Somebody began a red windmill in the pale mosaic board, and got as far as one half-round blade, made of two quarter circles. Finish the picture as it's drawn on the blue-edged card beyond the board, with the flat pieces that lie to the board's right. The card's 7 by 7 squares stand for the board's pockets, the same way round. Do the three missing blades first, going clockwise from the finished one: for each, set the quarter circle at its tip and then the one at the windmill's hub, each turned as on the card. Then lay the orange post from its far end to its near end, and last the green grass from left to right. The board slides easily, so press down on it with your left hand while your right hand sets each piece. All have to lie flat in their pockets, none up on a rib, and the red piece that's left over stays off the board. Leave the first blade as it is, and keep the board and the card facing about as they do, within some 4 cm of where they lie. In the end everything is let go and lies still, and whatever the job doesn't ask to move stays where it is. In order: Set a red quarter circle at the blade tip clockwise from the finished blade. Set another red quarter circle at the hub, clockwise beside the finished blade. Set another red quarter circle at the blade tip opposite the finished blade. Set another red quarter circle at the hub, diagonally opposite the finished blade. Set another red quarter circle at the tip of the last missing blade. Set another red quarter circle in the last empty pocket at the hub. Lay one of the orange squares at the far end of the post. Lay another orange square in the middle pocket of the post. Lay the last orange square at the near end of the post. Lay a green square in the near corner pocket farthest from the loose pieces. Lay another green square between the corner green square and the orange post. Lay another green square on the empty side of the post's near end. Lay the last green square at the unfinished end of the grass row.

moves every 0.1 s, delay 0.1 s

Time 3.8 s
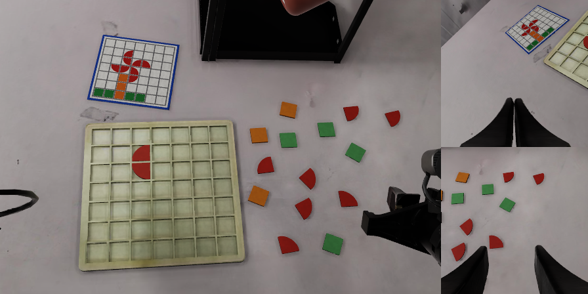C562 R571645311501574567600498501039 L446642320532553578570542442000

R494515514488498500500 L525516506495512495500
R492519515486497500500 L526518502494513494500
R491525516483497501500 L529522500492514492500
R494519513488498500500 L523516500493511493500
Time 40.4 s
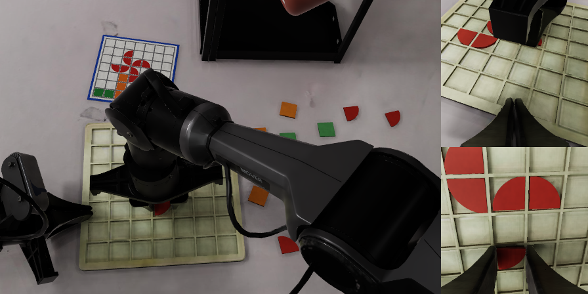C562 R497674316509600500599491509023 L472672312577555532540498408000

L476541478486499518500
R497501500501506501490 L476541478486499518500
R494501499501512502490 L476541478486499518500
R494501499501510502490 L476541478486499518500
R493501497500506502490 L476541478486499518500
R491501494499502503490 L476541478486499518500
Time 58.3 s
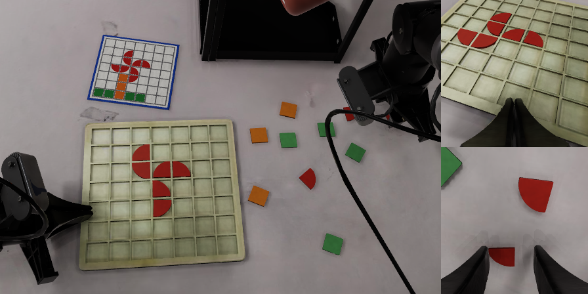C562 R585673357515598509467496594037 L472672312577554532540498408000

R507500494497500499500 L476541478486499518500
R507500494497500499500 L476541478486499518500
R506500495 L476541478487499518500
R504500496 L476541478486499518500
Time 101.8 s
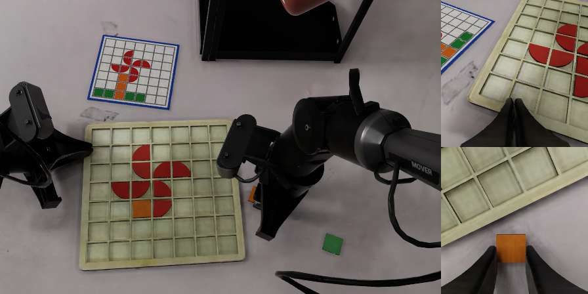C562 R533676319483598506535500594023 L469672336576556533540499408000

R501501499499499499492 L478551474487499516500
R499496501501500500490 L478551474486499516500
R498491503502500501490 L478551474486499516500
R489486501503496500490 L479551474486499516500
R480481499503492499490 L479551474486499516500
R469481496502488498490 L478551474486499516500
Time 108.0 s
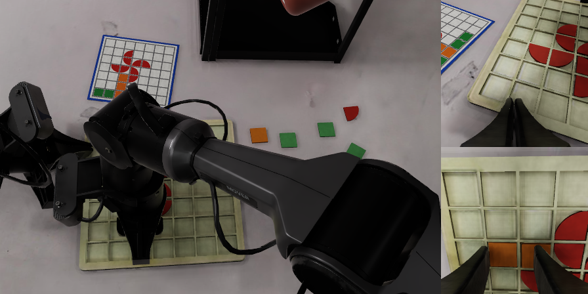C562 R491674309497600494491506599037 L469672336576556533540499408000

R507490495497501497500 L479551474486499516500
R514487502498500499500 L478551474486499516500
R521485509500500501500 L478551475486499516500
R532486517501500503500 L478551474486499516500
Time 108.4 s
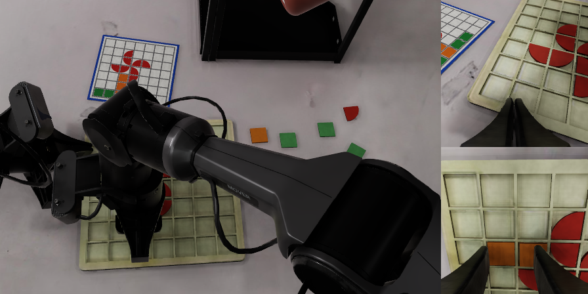C562 R492671310496600495490505599037 L469672336576556533540499408000

R537488522502500503500 L479551474486499516500
R534491520501500503500 L479551474486499516500
R533494519500500503500 L478551474486499516500
R534495519500499503500 L478551474486499516500
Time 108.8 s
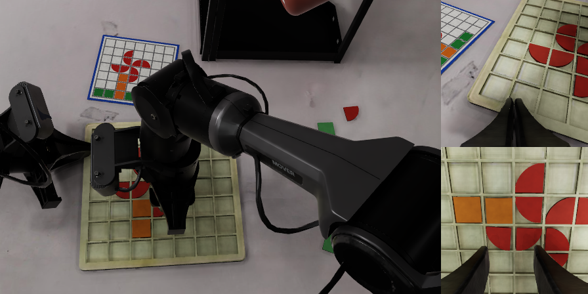C562 R501669320492600499489500599037 L469672336576556533540499408000

R536496521500499503500 L478551475486499516500
R538496522 L479551474486499516500
R538497521500500502500 L479551474486499516500
R538498520500500502500 L478551474486499516500
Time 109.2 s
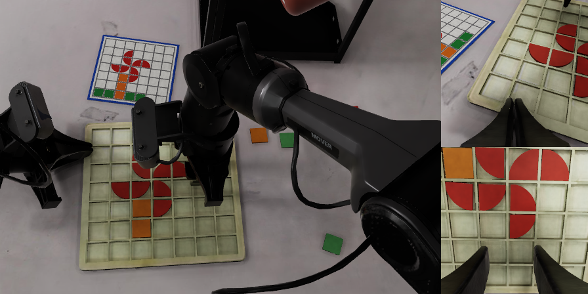C562 R512669330488599501488497599037 L469672336576556533540499408000

R538500520499500503500 L478551475486499516500
R537502520498500503500 L478551475486499516500
R535503518498500502500 L479551474486499516500
R525504510 L479551474486499516500
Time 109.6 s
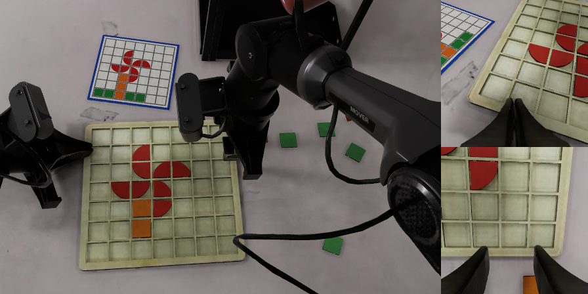C562 R523669339485599503487495599037 L469672336576556533540499408000

R520505507497500502500 L478551474486499516500
R517506505496500502500 L478551475486499516500
R517506504496500502500 L478551475486499516500
R516505502496500501500 L479551474486499516500
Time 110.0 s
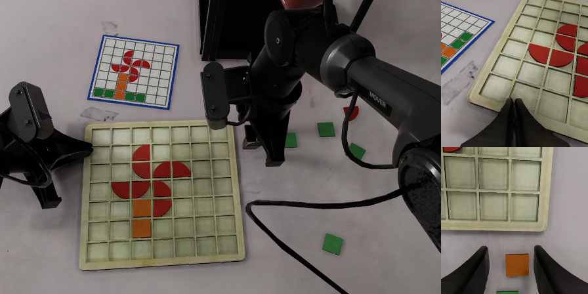C562 R529671344484599504486494599037 L469672336576556533540499408000

R513504500496500501500 L479551474486499516500
R510505498496501501500 L479551474486499516500
R509505497495501501500 L478551475486499516500
R508506496495501502500 L478551475486499516500
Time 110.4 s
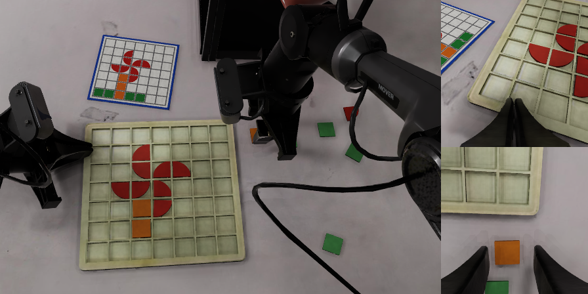C562 R532672346483599503486494599037 L469672336576556533540499408000

R508505496495501502500 L478551474486499516500
R508505496495501501500 L478551474486499516500
R506504495495501501500 L478551474486499516500
R504502493495501501500 L479551474486499516500
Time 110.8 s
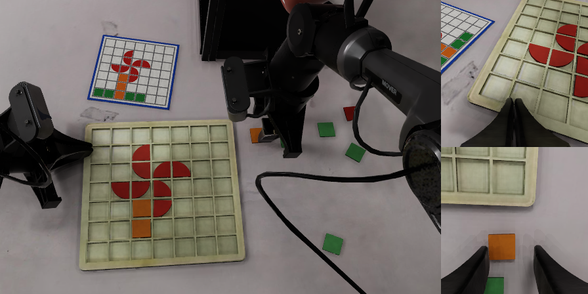C562 R534673348483598503486495599037 L469672336576556533540499408000

R502501492495501501500 L479551474486499516500
R501501492496501501500 L479551474486499516500
R501501492496501501500 L478551474486499516500
R502501491495501501500 L478551475486499516500
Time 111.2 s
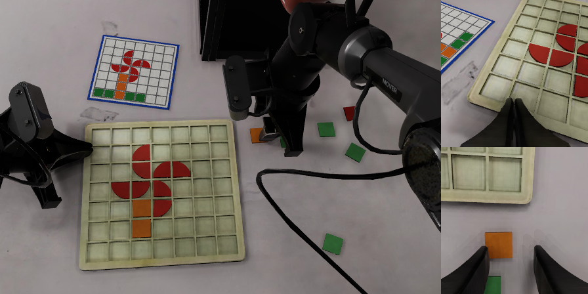C562 R534673348482598503486494599037 L469672336576556533540499408000

R502501492496501500500 L478551475486499516500
R502501493496500500500 L479551474486499516500
R501501494 L479551474486499516500
R501501496 L478551474486499516500
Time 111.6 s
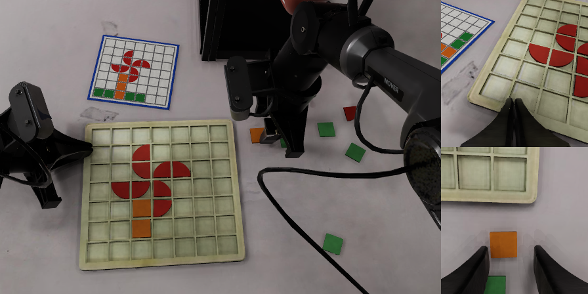C562 R535673347482598500487498599037 L469672336576556533540499408000

L478551475486499516500
L478551475487499516500
L478551474486499516500
R500503499 L479551474486500517500
R501506498499500499500 L479551474486499516500
R501508498 L478551475486499516500
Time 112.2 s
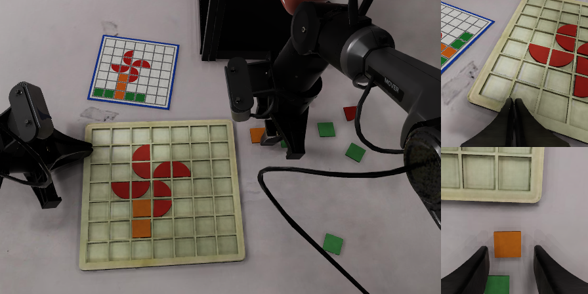C562 R535674346482598499487499599037 L469672336576556533540499408000

R501508498498500499500 L478551475487499517500
R502512496497500499500 L478551474487499516500
R503516494496500498500 L478551474487499516500
R502510497498500499500 L478551474486499516500
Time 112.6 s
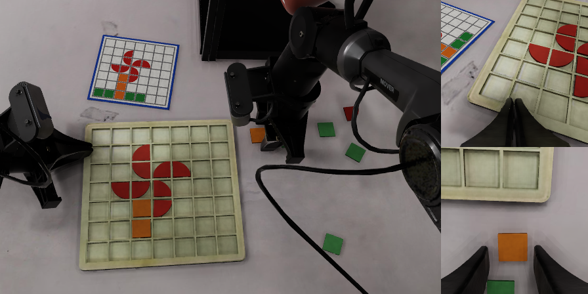C562 R535676345482598497487501599037 L469672336576556533540499408000

R501506498 L479551474486499516500
R501506499499500499476 L478551474486499516500
R500506499499500499476 L478551474486499516500
R501506498499500499488 L478551474486499516500
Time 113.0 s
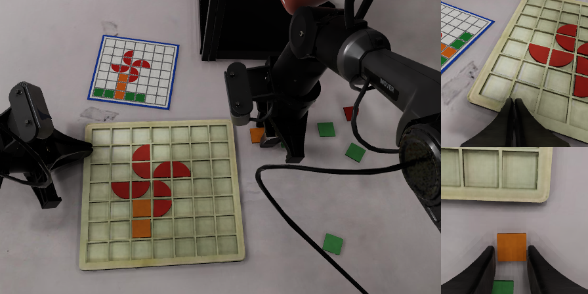C562 R535676345482598497487501599023 L469672336576556533540499408000

R501506498499500499492 L479551474486499516500
R500504498499500499492 L479551474486499516500
R500503499500500500492 L478551474486499516500
R499497501501500500490 L478551474486499516500
R499492503503500500490 L478551474486499516500
R492488498503500500490 L479551474486499516500
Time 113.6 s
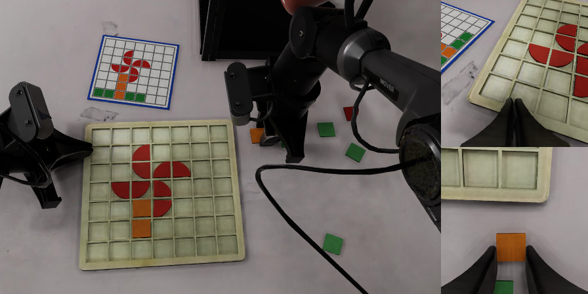C562 R535676345482598497487501599023 L469672336576556533540499408000

R485484493504501499490 L479551474486499516500
R476481485504501499490 L478551474486499516500
R469480479505501498490 L478551474486499516500
R474483484505500498490 L478551474486499516500
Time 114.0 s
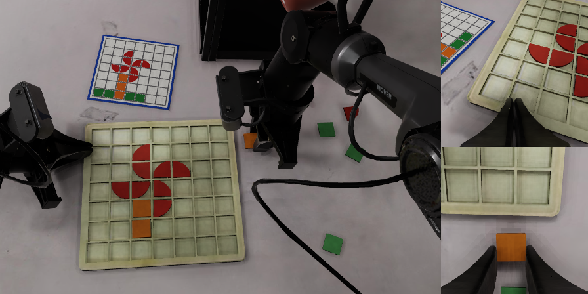C562 R530673339484599496488502599023 L469672336576556533540499408000

R474485483504501499490 L479551474486499516500
R472487481504501499490 L479551474486499516500
R472487480504501499490 L479551474486499516500
R470488477503501499490 L478551474486499516500
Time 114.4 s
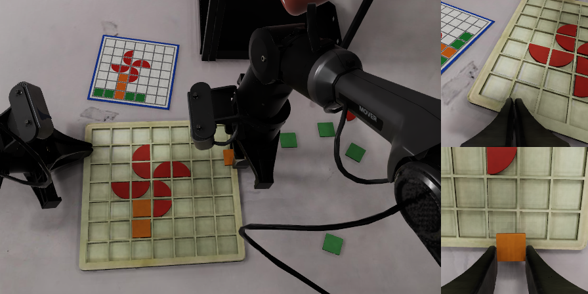C562 R522671331486599496488502599023 L469672336576556533540499408000

R469489475502501499490 L478551474486499516500
R471490475 L478551475486499516500
R470491474502501498490 L478551474486499516500
R469492473502501498490 L478551474486499516500
